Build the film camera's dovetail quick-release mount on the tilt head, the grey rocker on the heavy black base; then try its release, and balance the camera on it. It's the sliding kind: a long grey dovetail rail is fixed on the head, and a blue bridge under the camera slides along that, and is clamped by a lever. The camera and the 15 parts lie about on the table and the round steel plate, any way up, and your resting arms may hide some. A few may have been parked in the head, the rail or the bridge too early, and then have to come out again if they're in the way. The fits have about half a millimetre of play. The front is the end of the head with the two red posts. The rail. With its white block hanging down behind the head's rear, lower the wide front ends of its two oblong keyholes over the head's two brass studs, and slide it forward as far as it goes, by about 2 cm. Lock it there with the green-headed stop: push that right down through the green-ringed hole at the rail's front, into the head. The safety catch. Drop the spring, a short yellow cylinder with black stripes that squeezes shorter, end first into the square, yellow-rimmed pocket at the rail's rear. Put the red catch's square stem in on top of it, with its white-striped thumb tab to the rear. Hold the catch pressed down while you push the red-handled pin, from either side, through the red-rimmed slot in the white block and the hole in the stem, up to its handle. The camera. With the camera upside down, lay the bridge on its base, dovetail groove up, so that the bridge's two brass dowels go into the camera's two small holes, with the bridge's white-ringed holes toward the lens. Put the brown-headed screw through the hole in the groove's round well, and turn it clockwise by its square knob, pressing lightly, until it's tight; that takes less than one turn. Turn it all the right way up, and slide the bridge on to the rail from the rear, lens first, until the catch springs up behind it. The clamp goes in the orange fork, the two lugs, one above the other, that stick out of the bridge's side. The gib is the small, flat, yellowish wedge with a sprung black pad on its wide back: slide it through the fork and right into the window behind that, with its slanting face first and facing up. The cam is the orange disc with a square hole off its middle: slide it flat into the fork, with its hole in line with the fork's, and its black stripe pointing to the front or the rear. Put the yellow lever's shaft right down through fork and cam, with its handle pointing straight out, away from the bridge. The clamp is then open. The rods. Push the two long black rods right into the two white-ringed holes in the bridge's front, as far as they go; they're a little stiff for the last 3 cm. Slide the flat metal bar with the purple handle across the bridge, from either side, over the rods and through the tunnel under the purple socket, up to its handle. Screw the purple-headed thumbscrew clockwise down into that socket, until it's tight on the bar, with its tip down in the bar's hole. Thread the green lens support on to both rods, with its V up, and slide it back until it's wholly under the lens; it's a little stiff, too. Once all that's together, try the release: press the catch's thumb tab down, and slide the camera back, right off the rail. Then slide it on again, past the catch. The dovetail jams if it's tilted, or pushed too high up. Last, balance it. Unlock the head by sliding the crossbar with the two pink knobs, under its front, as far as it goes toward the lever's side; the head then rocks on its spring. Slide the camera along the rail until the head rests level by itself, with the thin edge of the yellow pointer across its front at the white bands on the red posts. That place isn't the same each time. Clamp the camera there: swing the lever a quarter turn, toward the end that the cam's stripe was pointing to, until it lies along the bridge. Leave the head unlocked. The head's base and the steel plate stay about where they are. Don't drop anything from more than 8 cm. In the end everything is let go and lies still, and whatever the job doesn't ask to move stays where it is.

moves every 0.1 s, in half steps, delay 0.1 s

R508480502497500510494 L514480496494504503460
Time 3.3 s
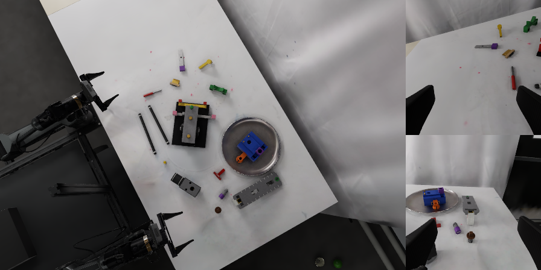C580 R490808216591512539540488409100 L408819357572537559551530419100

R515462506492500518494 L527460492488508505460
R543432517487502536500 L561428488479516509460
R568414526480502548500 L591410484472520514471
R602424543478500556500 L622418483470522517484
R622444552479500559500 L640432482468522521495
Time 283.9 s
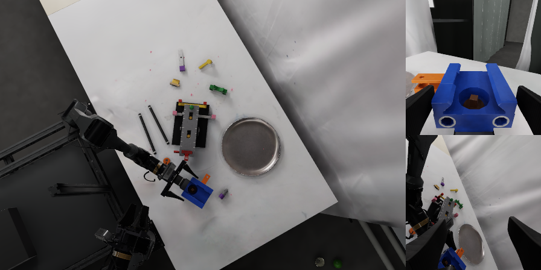C580 R453764237526519595564423498075 L491829249584508446446500416099

L513512493
L506512497
L505510498
L505510498
L504510497
L504510497
L505510498
L505510498
L505510498
L505510498
L504510497
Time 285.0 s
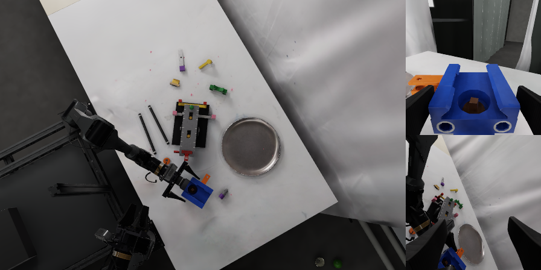C580 R453764237526519595564423498075 L493829249584508446446500416099

L503508499
L502506501
hold
hold
hold
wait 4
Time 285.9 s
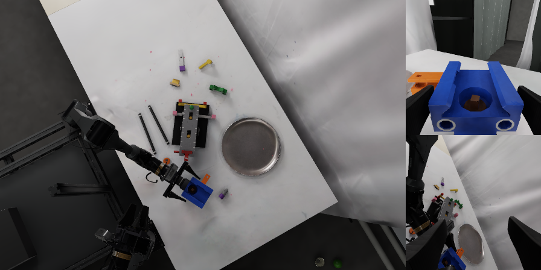C580 R453764237526519595564423498075 L493830249584509446446500416099

hold
L501500498500500500475
L500500500500498500475
L500500500500498500487
L499500497500500500487
L498500499501500498487
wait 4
L503480495497500496490
L507460492493500492490
L509444491492500486490
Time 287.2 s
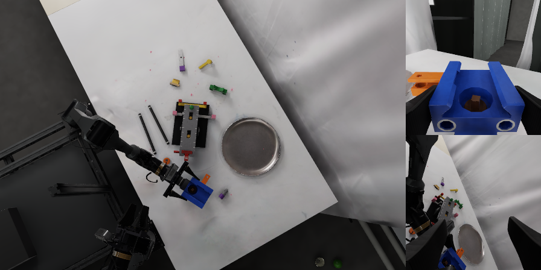C580 R453764237526519595564423498075 L493830249584509446446500416088

L512426491489500483490
L509400491489500483490
L508376490489500483490
L520362513483492490490
L532356536475482495490
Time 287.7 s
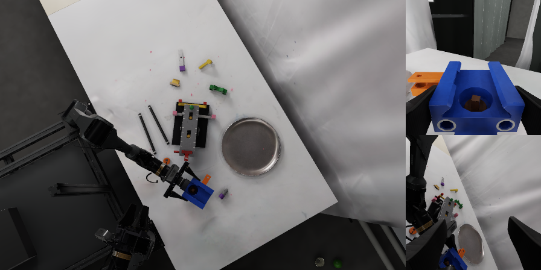C580 R453764237526519595564423498075 L494827248584512447446500416088

L546372569465470510490
L555390599456460526490
L549408610450458536490
L537418607445458541490
L518420590441462540490
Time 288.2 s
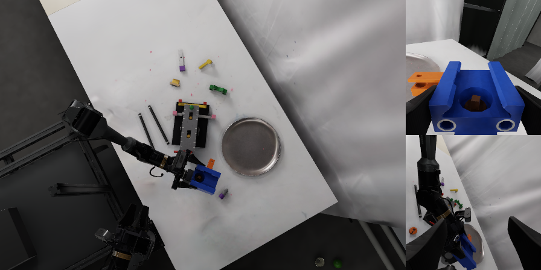C580 R453764237526519595564423498075 L502817263590525464470475408088

L507420577439466539490
L494418561436470537490
L484418549434474537490
L474414534432478536490
L467410523430480535490
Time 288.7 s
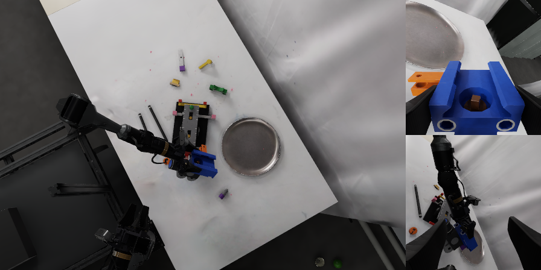C580 R453764237526519595564423498075 L499814277583548472509439421088

L458398506429486534490
L450392495427488533490
L442380481425494532490
L435372473423498531490
L423358466423506531490
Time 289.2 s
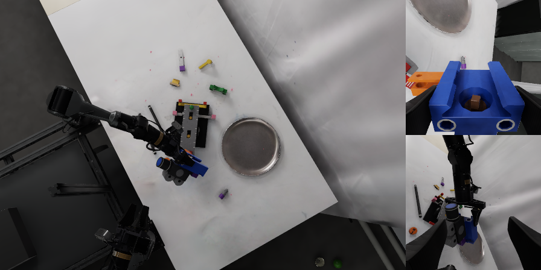C580 R453764237526519595564423498075 L489804278568558456540420456088

L413346459422512530490
L405340456426516525490
L400338458430520523490
L410354464443520516490
L422370472452518512490
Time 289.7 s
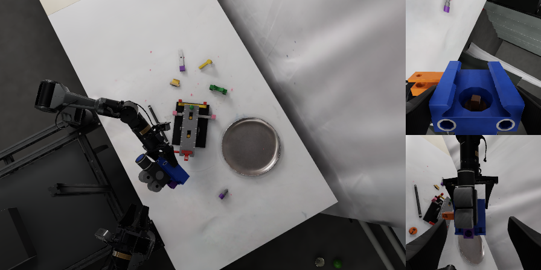C580 R453764237526519595564423498075 L472782271551546427558419490088

L448404483468512505490
L469432490478506499490
L485448494487502495490
L490454497490500494490
L489454496490500494490
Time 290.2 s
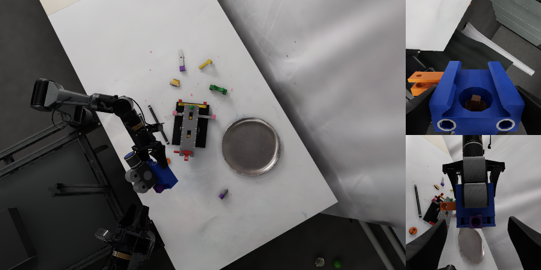C580 R453764237526519595564423498075 L465774269544539419563422497088

L490454497490500494490
L490454497490500494490
L489454496490500494490
L489454496490500494490
L489454496490500494490
L489454496490500494490
L489454496490500494490
L491460495491500495490
L493472496493502496490
L497488498
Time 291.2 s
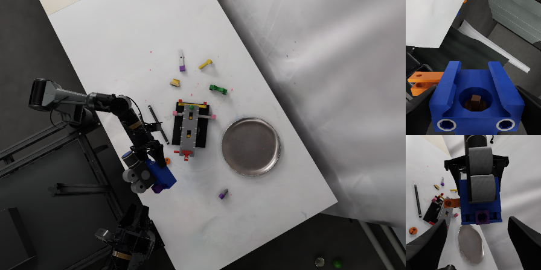C580 R453764237526519595564423498075 L465769268545535418561421499088

L498496499
hold
hold
R503492511
R506484522499500497500
R509480533497498496500
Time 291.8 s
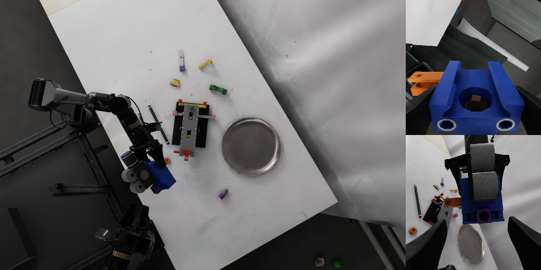C580 R453764237526519595563423498075 L464768268545534417561421500088

R510480540496498495500
R512488544
R511496545497498496500
R511502545
R511508545
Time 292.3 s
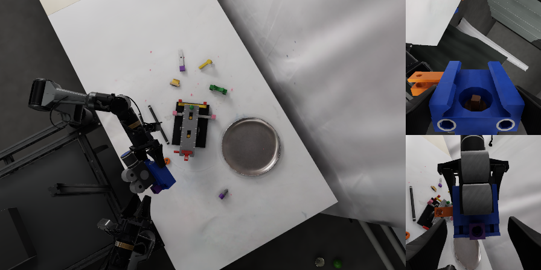C580 R455761245526520595562421500075 L464768268545534417561421500088

R509510533
R509514530498498499500
R509514530
R509516530
R506514522
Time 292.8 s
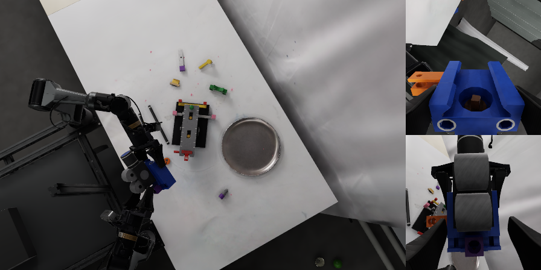C580 R457761252525519595561420500075 L464768268545534417561421500088

R504514518
R504514518
R505516519
R507516520
R507514520
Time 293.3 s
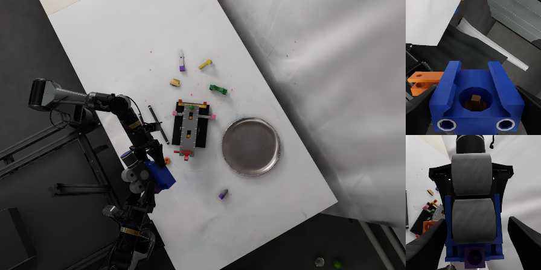C580 R458762255524518595561421500075 L464768268545534417561421500088

R506514515
R502512508
R502512505
R503512504
R503512504
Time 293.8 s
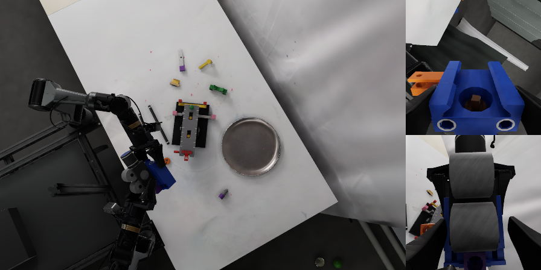C580 R458762257525518595561421500075 L464768268545534417561421500088

R501512503
R501512503
R503512504
R503512504
R503512504
